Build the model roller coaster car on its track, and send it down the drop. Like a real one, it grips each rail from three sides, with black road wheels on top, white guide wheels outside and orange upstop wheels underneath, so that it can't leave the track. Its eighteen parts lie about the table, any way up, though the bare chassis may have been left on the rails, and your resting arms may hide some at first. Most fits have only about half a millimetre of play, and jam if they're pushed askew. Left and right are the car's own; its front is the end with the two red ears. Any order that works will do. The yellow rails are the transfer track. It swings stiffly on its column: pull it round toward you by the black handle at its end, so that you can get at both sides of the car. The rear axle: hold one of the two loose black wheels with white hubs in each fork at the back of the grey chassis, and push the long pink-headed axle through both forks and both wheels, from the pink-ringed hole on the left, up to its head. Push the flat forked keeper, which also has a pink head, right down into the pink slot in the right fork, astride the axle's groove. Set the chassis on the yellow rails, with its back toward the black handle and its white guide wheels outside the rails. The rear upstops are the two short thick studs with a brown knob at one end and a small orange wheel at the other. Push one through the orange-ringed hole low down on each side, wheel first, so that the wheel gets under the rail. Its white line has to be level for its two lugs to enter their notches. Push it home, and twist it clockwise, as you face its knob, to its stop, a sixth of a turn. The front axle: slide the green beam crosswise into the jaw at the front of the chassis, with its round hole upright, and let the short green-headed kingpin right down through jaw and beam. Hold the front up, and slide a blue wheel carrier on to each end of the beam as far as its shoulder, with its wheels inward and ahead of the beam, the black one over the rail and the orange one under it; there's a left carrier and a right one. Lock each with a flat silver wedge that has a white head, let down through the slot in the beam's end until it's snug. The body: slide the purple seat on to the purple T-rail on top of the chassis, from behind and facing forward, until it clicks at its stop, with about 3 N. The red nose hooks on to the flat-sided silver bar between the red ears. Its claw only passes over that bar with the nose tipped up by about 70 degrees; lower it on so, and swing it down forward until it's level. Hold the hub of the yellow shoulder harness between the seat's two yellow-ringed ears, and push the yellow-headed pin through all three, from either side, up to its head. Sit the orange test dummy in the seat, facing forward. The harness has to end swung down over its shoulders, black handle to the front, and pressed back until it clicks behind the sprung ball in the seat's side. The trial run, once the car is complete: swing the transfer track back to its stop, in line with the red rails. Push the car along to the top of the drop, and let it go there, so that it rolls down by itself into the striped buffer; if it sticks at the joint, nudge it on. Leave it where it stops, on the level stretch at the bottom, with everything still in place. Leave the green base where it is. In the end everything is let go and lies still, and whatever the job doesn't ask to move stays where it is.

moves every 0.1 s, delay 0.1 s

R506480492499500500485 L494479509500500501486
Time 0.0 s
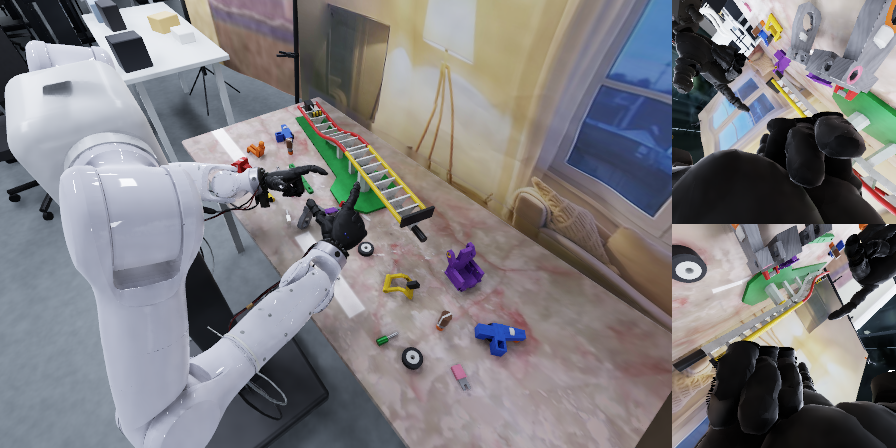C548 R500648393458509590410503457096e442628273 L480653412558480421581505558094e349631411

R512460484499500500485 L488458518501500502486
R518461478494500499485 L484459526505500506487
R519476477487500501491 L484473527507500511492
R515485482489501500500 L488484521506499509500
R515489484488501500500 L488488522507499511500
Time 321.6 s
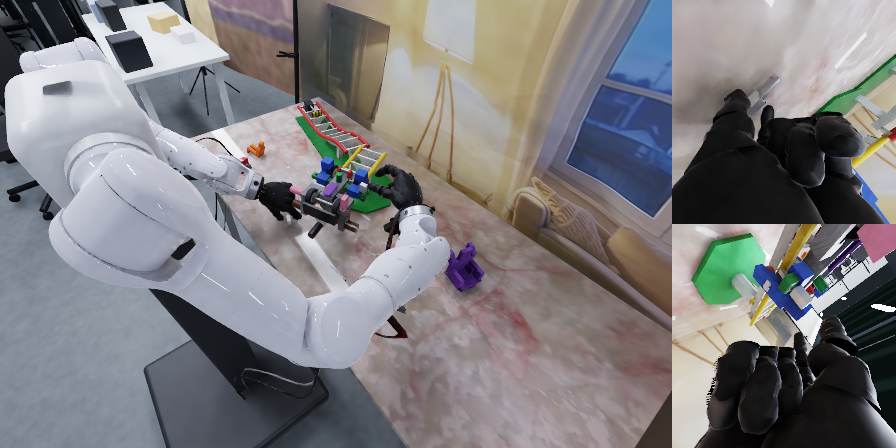C548 R526636407413502550450499413025e495615298 L462689423507597476597500525023e353615444

L500504496
L500502499499500500479
L500500500499500500479
L499500500500500500495
L499500500500500500495
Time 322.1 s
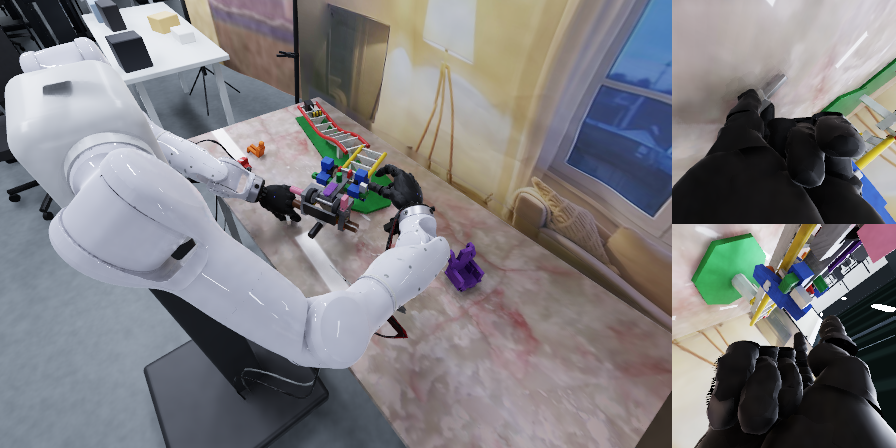C548 R526636407413502550450499413025e495615297 L462691422507597475597500525008e353615444

L499500500500500500495
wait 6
R486485507502503498506 L499484504497499499495
R472469513503507496506 L497467507495499497495
R461461515504506495508 L498460510491498493495
R460462514505506495506 L496463509486497491495
R462471513505506496506 L496470512487497492495
R464481513504506496505 L498474511489497493495
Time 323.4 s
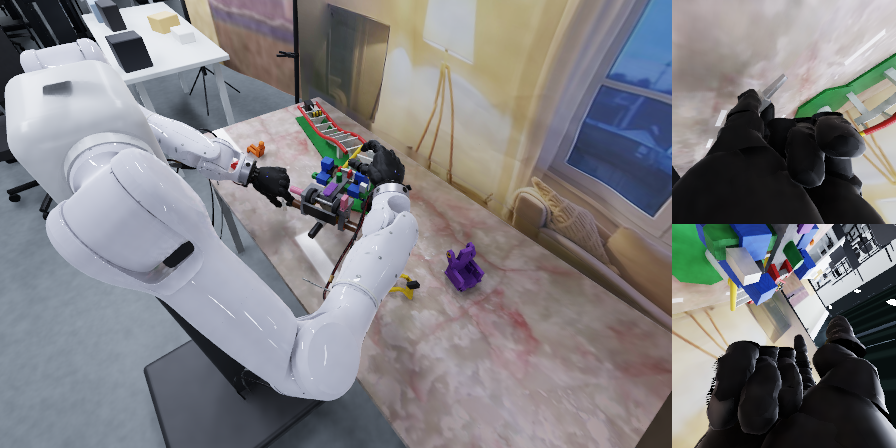C548 R513621414421505561439507421035e491616288 L460676425516590459596496529008e347606449

R468488512503505496500 L499477508491498494495
R467498513503505496500 L501478508491498494495
R466509514503506496500 L503478508490498494495
R465513513503505498500 L503479509490498494495
R466515513503505498500 L504479509490498494495
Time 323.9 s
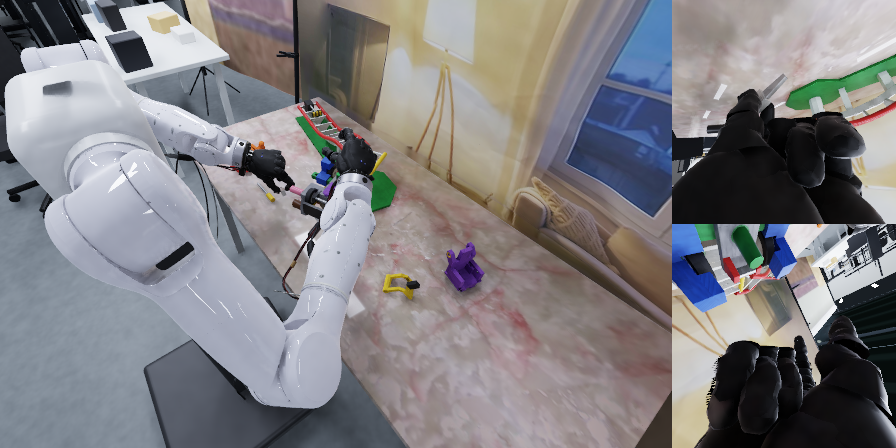C548 R498619421430508571431517430037e484621287 L460664429528577443593492535008e343598452

R467517514504506497500e476519510 L505480510490497494495
R467518513503505497500e475519511 L506480510491497494495
R481512507 L506478511489497492495
R493505502 L507474512486496491495
L507476513486494491495
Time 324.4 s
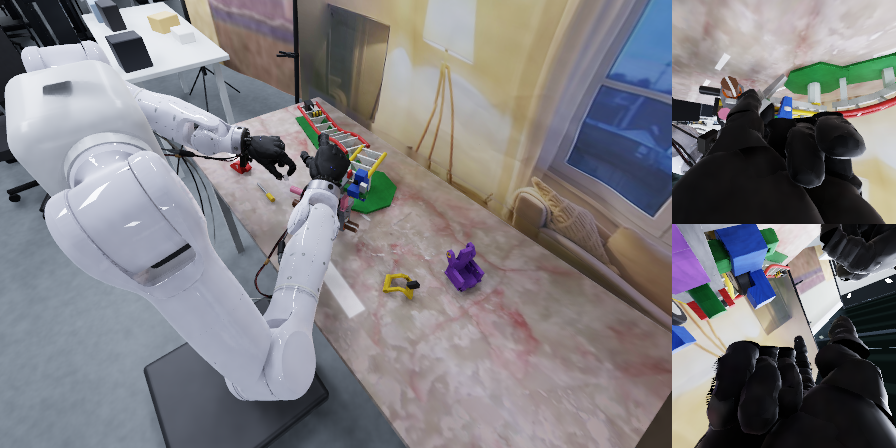C548 R485626426436507576427524436037e475628291 L463652433540558429590489542008e341593453

L507477512487493490495
L506480511487492490495
L506482511487492491495
L506484509487491491495
L506484509487490490495
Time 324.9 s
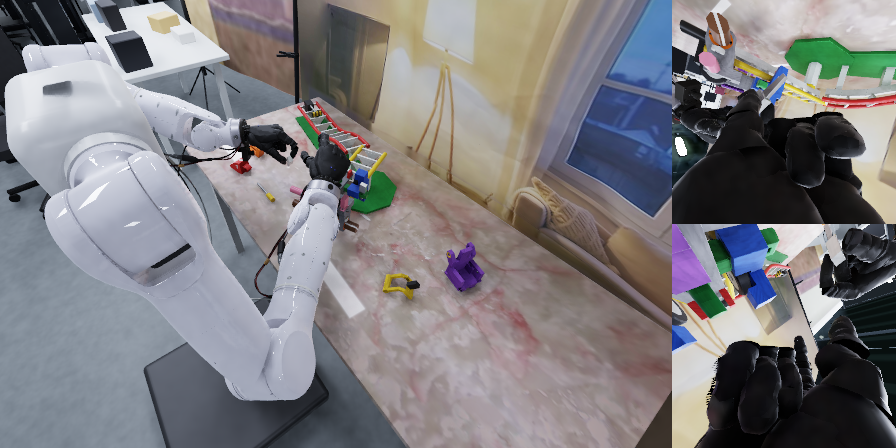C548 R486626426436507576427524436037e475628291 L467640439561528425579486559008e340595451

L506485508487490490495
L507486508487490490495
L510488504487490490495e500527482
L513491500487490491495
L519497493486490490495
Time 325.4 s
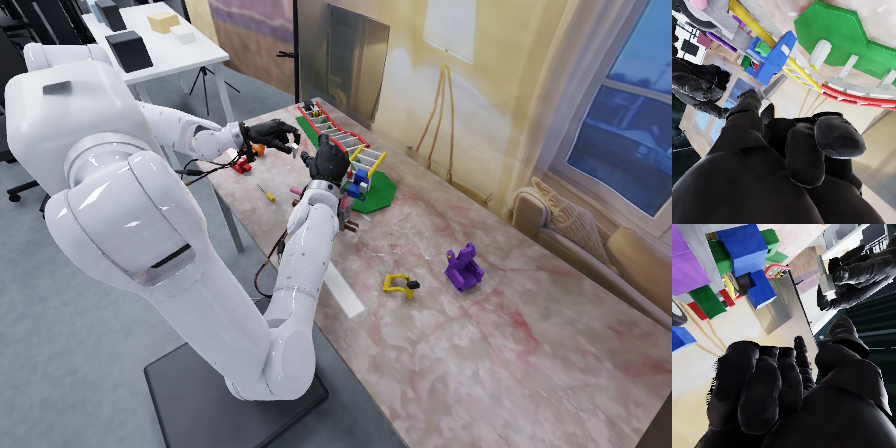C548 R485626426436508576427524436037e475628291 L471634442575502433566489574008e340603446

L522502487488490490495
L516503488492494494495
L513503489494497496495
L513504490496497497495
L512505488496497497495
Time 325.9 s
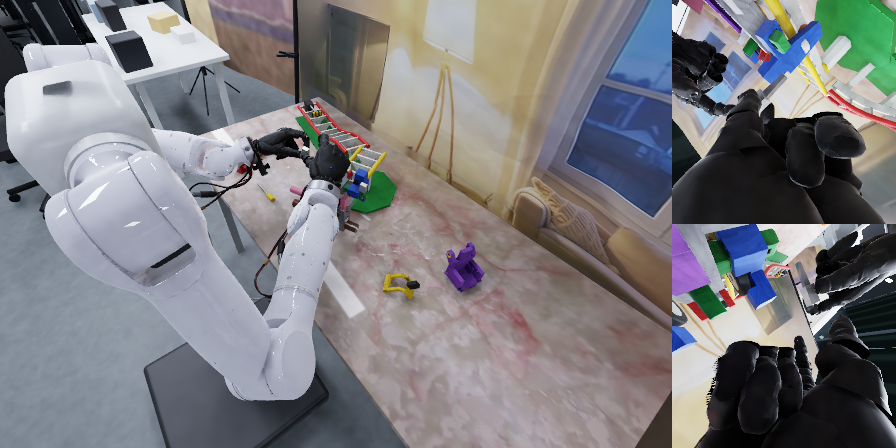C548 R485626426436508576427524436037e475628291 L479635437581483444556494583008e345618435

L510504491496497497495
L509504493497498498495
L508502494498499498495
L507501495498499498495
L506502495498499498495
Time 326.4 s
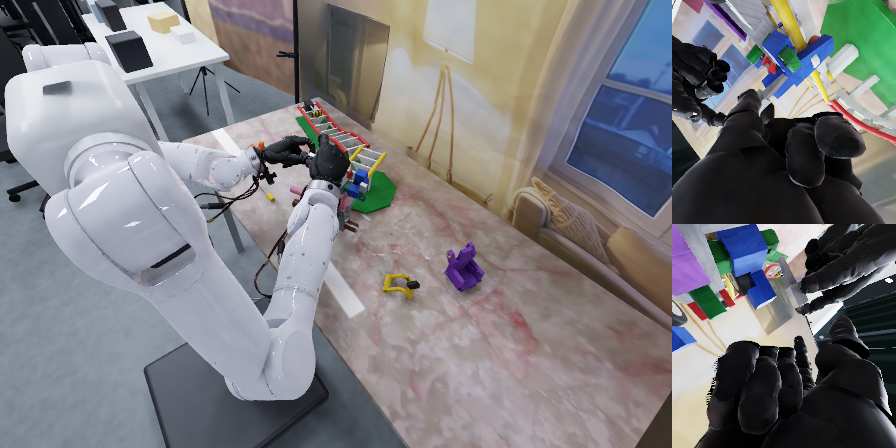C548 R485626426436508576427524436037e475628291 L483636433583477449552497585008e350624430

L506502494498499498495
L506501494
L504500496
hold
hold
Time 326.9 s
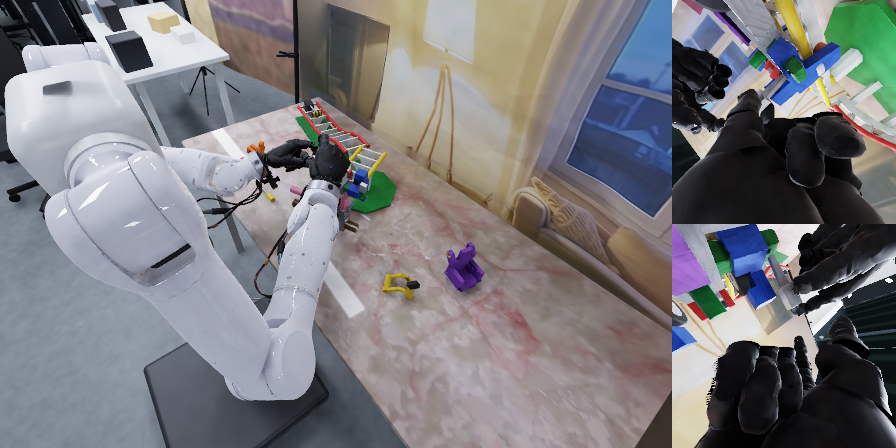C548 R485626426436508576427524436037e475628291 L485637431583474450551498586008e352626428

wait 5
L501502501501499500495
L502504501
L501503500
hold
L500501500
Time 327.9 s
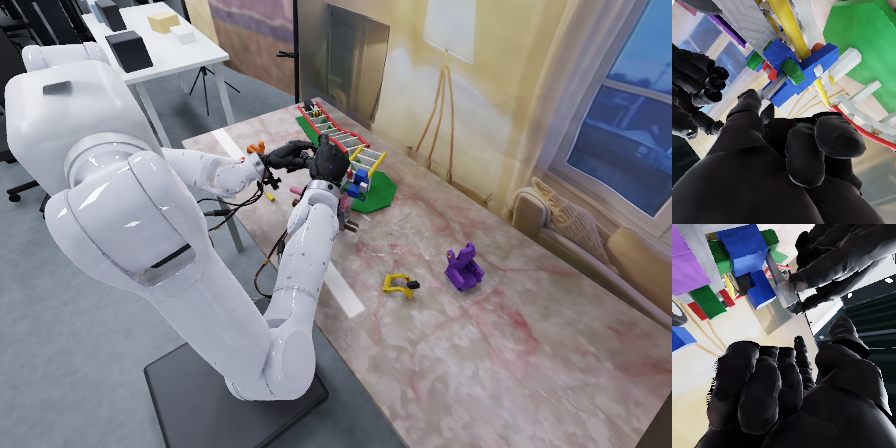C548 R485626426436508576427524436038e475628291 L485638432583475451550497586008e353627427

L500502500
L500504500
L500504499
L500504500
L500504500
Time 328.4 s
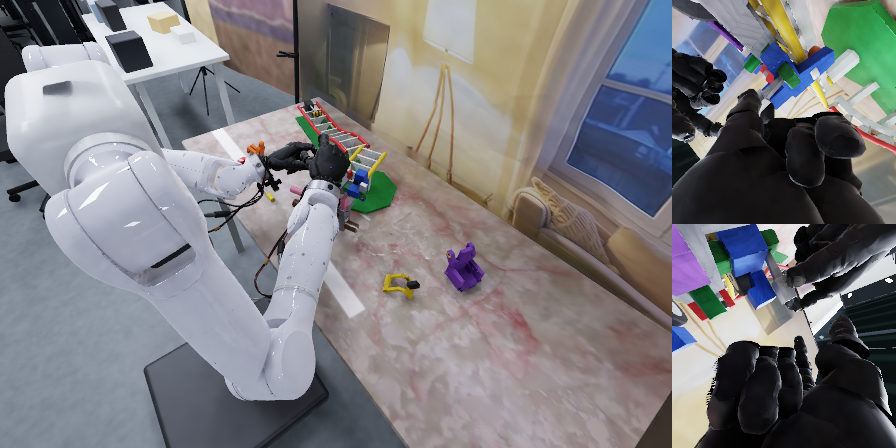C548 R485626426436508576427524436038e475628291 L485640432583475451550497586008e353627427

L500502500
hold
hold
hold
L500503499
L500506499501500499495
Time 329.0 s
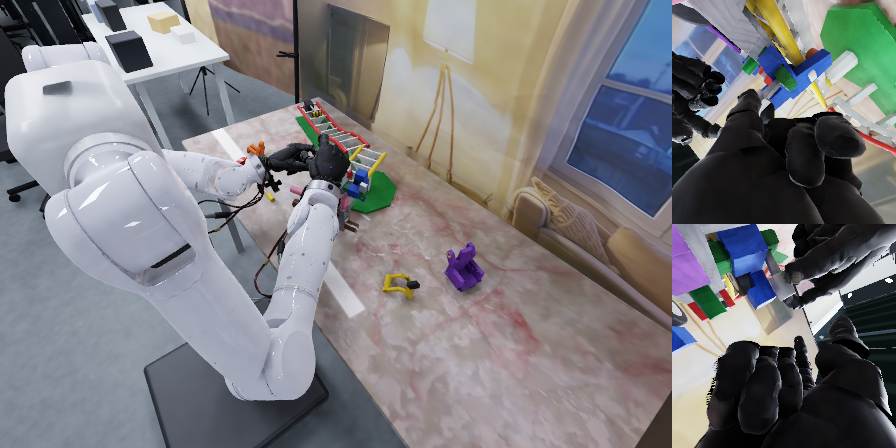C548 R485626426436508576427524436038e475628291 L485641432583475451550497586008e354627427

L500509500
L501508500
L501508500
L500508500
L500507499
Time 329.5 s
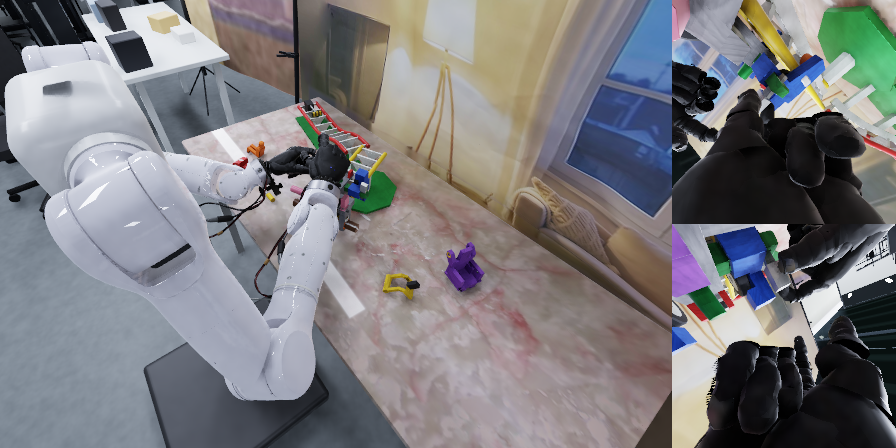C548 R485626426436508576427524436038e475628291 L485644432583474451550495587008e355628426

L500506499
L500505498
L499505498
L499505498
L499505498
L499505498
L500505498
L500505498
L499505498
L499505498
L499505498
L499505498
L499505498
L499505498500500502514
L499505498500500502513
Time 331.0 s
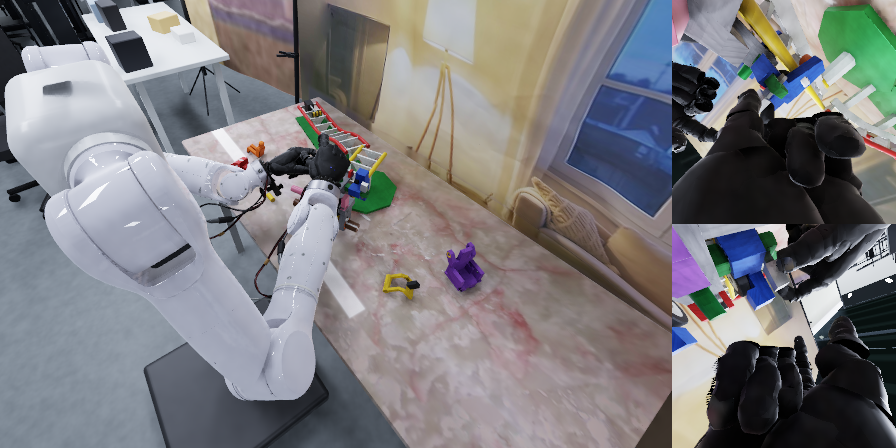C548 R485626426436508576427524436038e475628291 L486644432583473451550495587009e355629426

L499504498500500502506
L500499501
L500498502
L500498501
L493500505500500499506
L487502509500500499506
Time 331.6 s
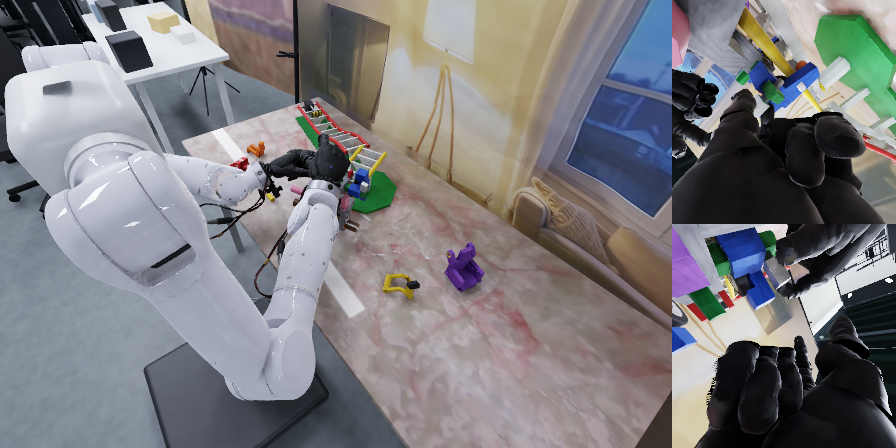C548 R485626426436508576427524436038e475628291 L485646431583474450550496586018e354628426

L490503508
L491503506500499501506
L491502506500500500506
L491502506
L492503506
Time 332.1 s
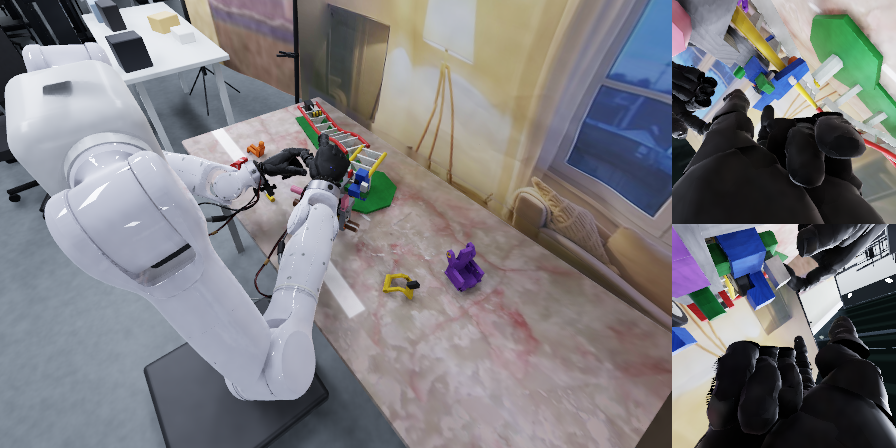C548 R485626426436508576427524436038e475628291 L480647434583475450550496586025e351626427

L493503506
L493503506
L493503505
L494503505
L497502504
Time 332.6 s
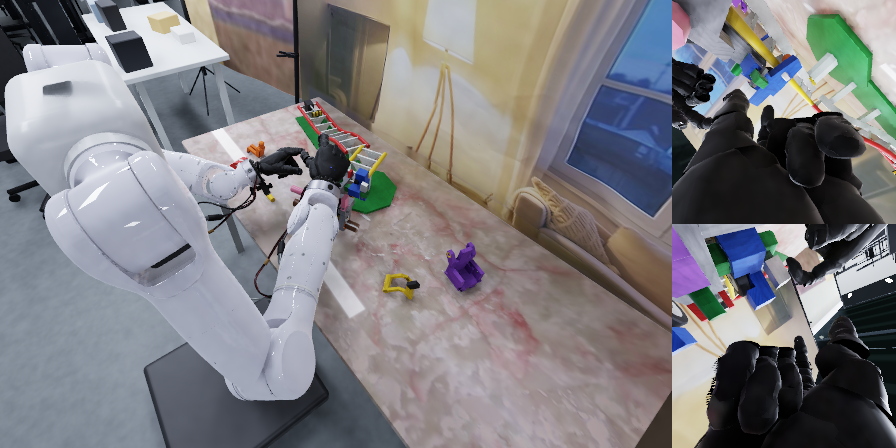C548 R485626426436508576427524436038e475628291 L477648436583475450550496586025e349625428

L499501503
L499500501
hold
hold
hold
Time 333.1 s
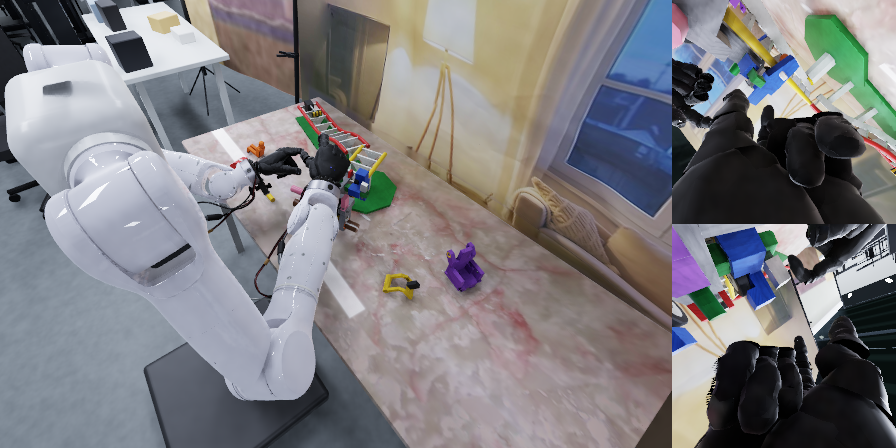C548 R485626426436508576427524436038e476628291 L476648437583475450550496586025e348624429

hold
R499503503493499498487
R498506505485497496487
R498502505483496494485
R498500505484496493491
R498501505484496493490
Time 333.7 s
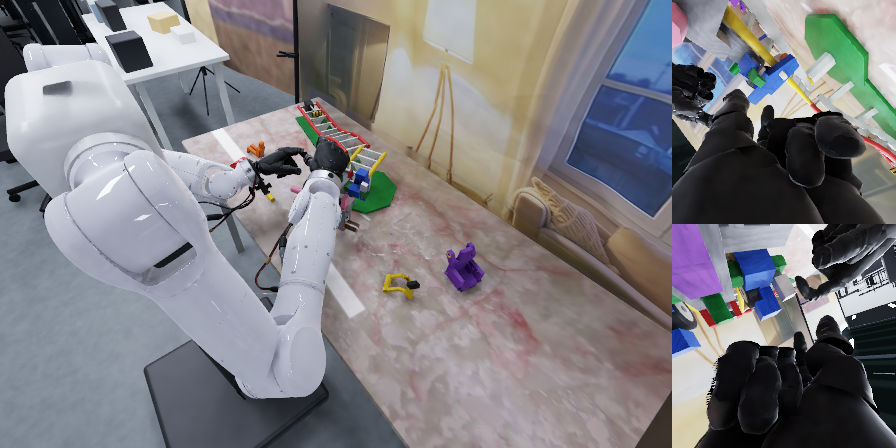C548 R485629428434527570430513430019e480625292 L476648437583475451550496586025e348624429

R498502506483497493493
R498501506483497494495
R496500506484496494500
R497500507484496493496
R497501508484496493500
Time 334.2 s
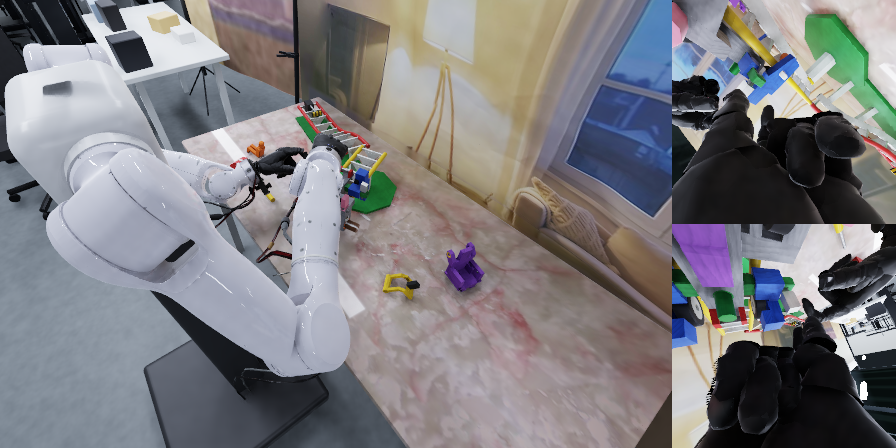C548 R484633430435555553435496424001e489621298 L476648437583475451550496586025e348624429

R498508507488496495500
R499516505491497496500
R500518502494499498500
R500512501
R501509500
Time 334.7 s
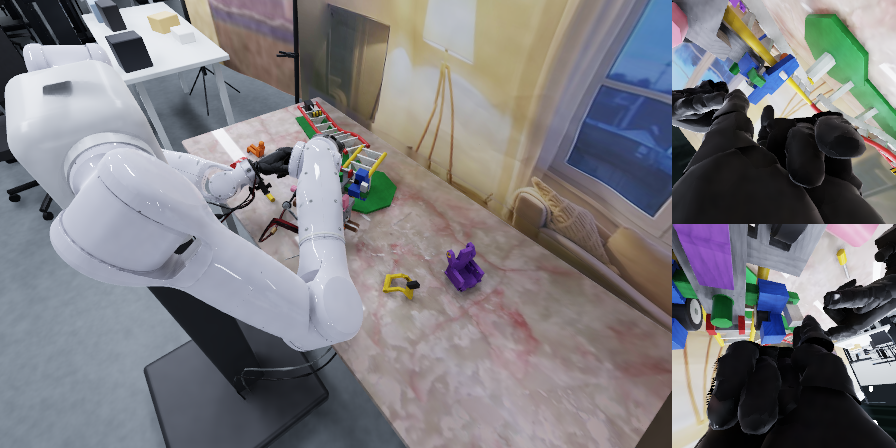C548 R483639433437567539438487423000e494618306 L476648437583475451550496586025e348624429

R499508500
R499505500
R499504499
R498497498
R498491498
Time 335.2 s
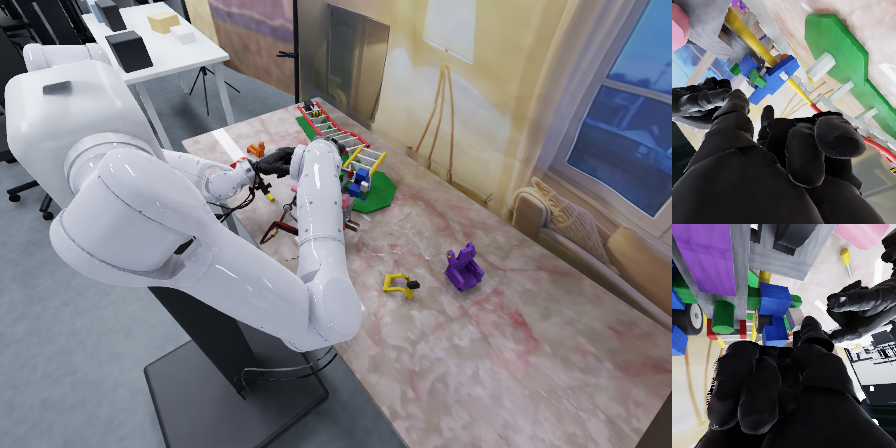C548 R483640433437567539438487423000e493618306 L476648437583475451550496586025e348624429

R500485499
R502482501
R502488501
R501495500
Re497503500
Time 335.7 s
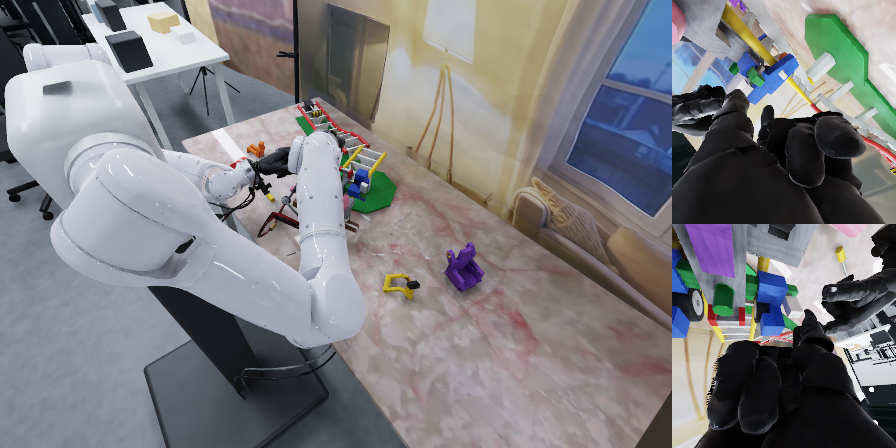C548 R483635432437567539438486423000e494617307 L476648437583475451550496586025e348624429

hold
R499498500
hold
hold
hold
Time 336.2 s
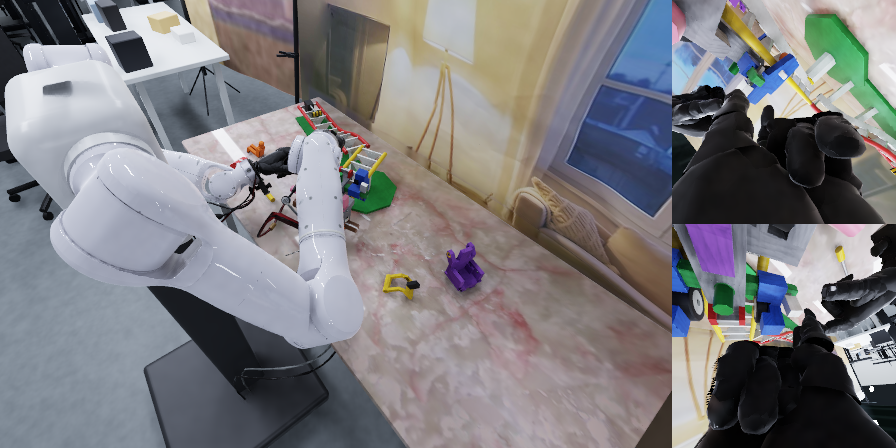C548 R483635432437567539438486423000e494618307 L476648437583475451550496586025e348624429

hold
R500505500
R500510500
R500513500
R499510500
R499508500
R500508500
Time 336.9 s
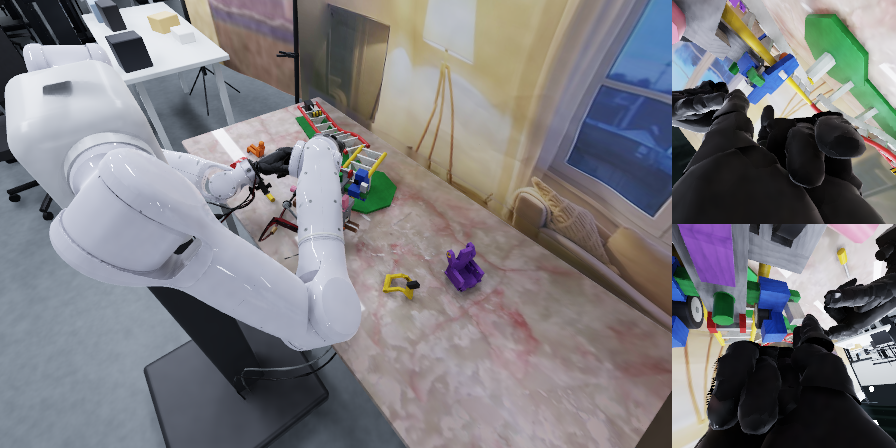C548 R483638432437567539438487423000e493619306 L476648437583475451550496586025e348624429

R499508500
R499507500
R499507500
R500507499
R499506499
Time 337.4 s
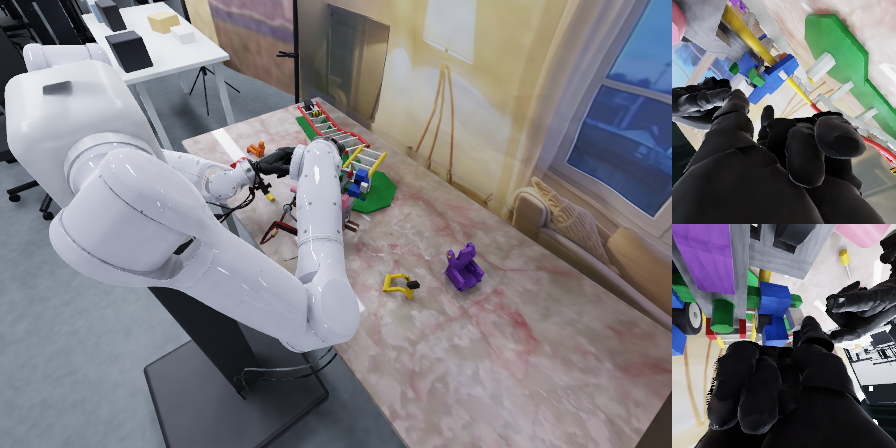C548 R483640433437567540438487423000e492619306 L476648437583475451550496586025e348624429

R499506499
R499506499
R499506499
R499505499
R499505498
R499505498
R499505498
R500504499
R500504499
R500504498
R500504498
R500504498
R500504498
R500504498
R500504498
R500504498
R500504498 L506506497499499500500
R500504498 L512511494498499500500
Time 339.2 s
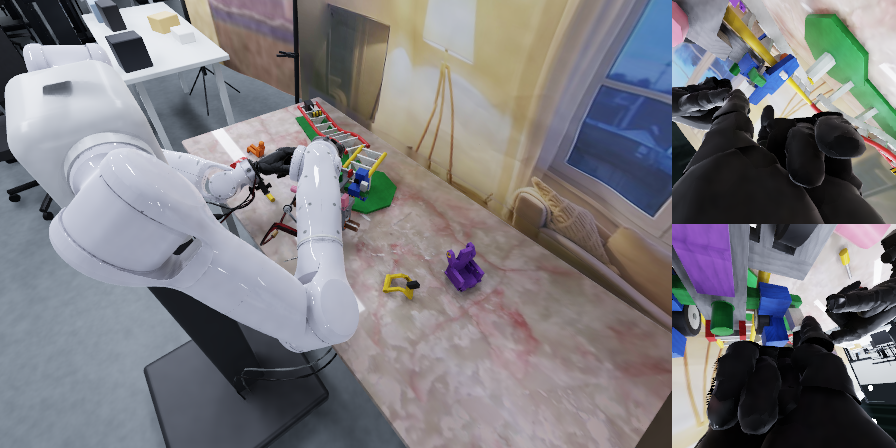C548 R483640433437567540438487423000e492619306 L476648437583475451550496587025e349625428

R500504498 L513512492
R500504498 L511510494498500499500
R500504498 L509508495
R500504498 L506505496
R500504498 L505501496
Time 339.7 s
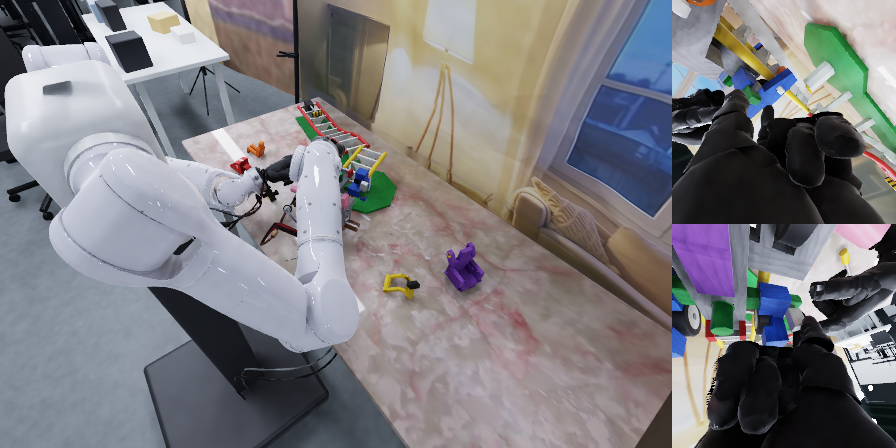C548 R483640433437567540438487423000e492619306 L481653435584473453549498587025e354629425

R500504498 L506500495
R500504498 L507500494
R500504498 L508499495
R500504498 L506499496
R500504498 L503500497499501500480
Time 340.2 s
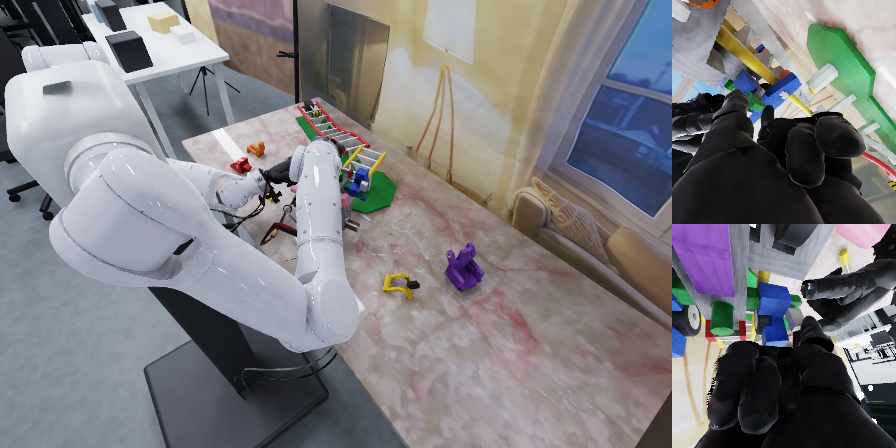C548 R483640433437567540438487423000e492619306 L484652433584472453549498587025e356630424

R500504498 L502501497499501500480
R500504498 L501501498500500500495
R500504498 L501501498500500500495
R500504498 L501501498500500500495
R500504498 L501501498
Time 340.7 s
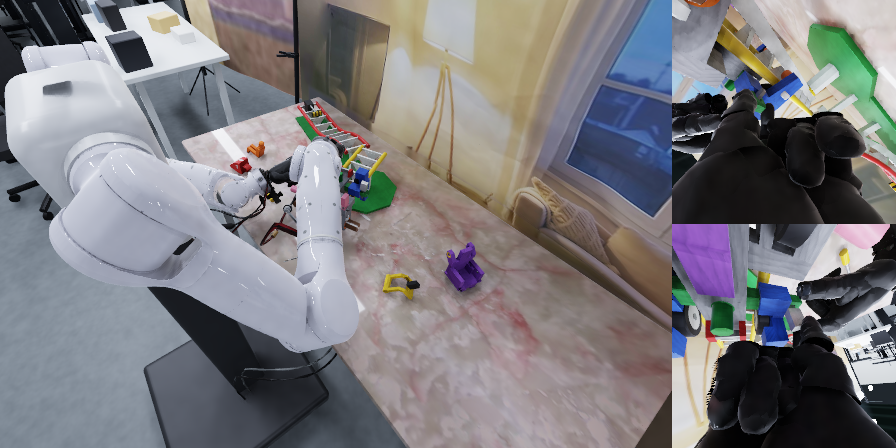C548 R483640433437567540438487423000e492619306 L484652433584472453549498587015e356630424

R500504498 L501501498
R500504498 L501501498
R500504499 L501501498
R500504499 L501501498
R500504498 L501501498
R500504498 L501501498
R500504498 L501501498
R500504498 L501501498
R500504498 L501501498
R500504498 L501501498
R500504498 L501501498
R500504498 L501501498
R500504498 L501501498
R500504498 L501501498
R500504498 L501500498
R500504498 L501499498
R500504498 L501498498
R500504498 L500498498
R500504498 L500497497
R499505498 L500496498
R499505498 L500496498
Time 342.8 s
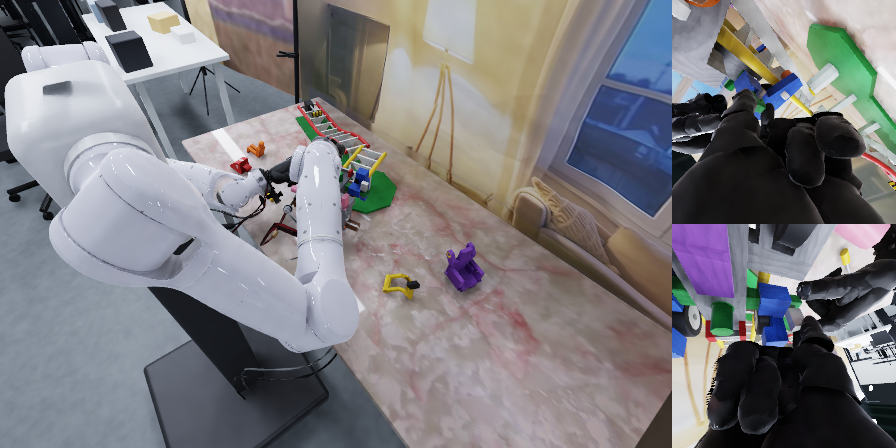C548 R483640433437567540438487423000e492619306 L484652433584473453548498588015e356630424

R500504498 L501497498
R500504498 L501497498
R500505498 L501497498
R500505498 L501497498
R500504498 L501497498
R500504498 L501497498
R500505498 L500497499
R500504498 L500497499
R500504498 L501497499
R500504499 L501497499
R500504499 L501497499
R500504498 L501498499
R500504498 L501498499
R500504499 L501498499
R499504499 L501497499
R499504498 L501497499
R500504498 L501497499
R500504499 L500496499
R499503499 L500496499
R499503498 L501496499
R499503499 L501496500
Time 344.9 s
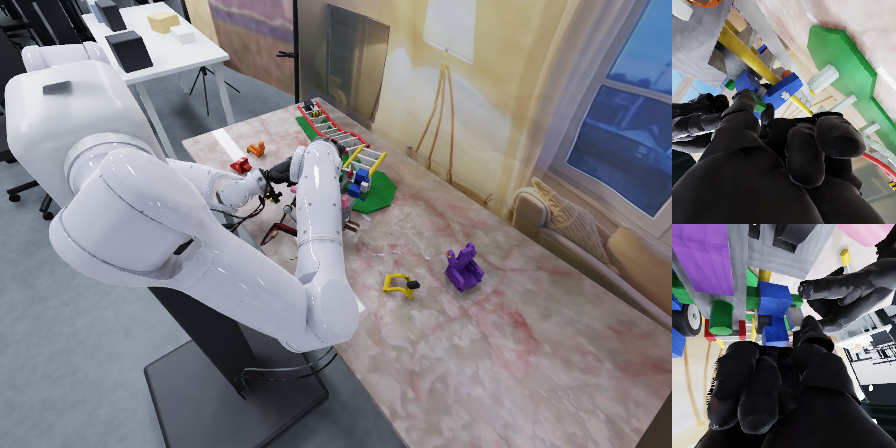C548 R483641433437567540438487423000e492619306 L484652432584473453549499587015e356630424

R499503499 L501496501
R499503499 L501496501
R499503499 L501496500
R499503499 L501496501
R499503499 L501496501
R499503499 L501496501
R499503499 L501496501
R499503499 L501496501
R499503499 L501496501
R499503499 L501496501
R499503499 L501496501
R499503499 L501496501
R499503499 L501496501
R499503499 L501496501
R499503499 L501496501
R499503499 L501496501
R499501499 L501497501
R499499499 L501498501
R499489499 L501499501
R499478499 L501501501
R500470501 L500502502500500500515
R503467502 L499505502500500501515
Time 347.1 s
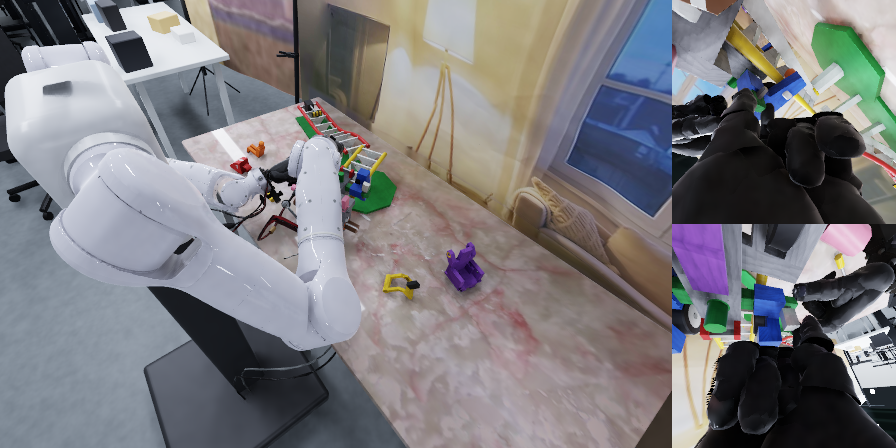C548 R482636432436567537438484423000e493618307 L485650432583471452550498587016e356630424

R502477502 L499506503500499502508
R502488502 L492511507500499503506
R502494502 L486513510500499503505
R502494501 L489511509
R502494501 L490509508
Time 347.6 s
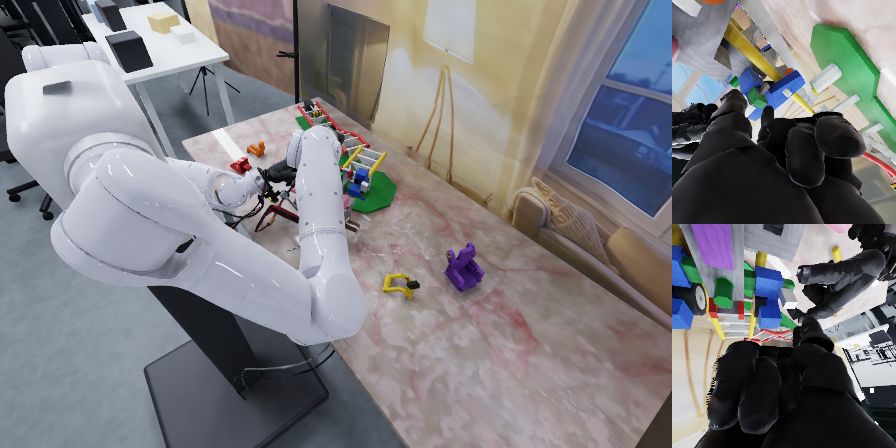C548 R482632432437567538438485423000e495617308 L482651433583471452550498587028e355629425

R501494502 L489508509
R501495501 L489509510
R500497501 L491508509
L491508508
L491508508
